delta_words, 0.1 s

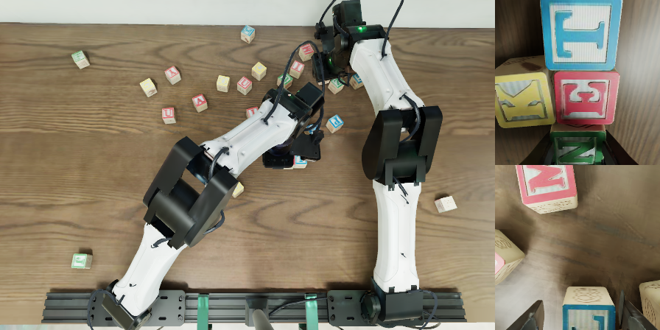R 220 754 527, -8 94 34, 97 -1 25, 46. L 81 756 277, 0 100 0, 1 0 -100, 29. Camera 787, 2 95 32, 100 -2 0

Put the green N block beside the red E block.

R up 1 tipaway 0 close 2 L right 0 tipaway 0 close 8
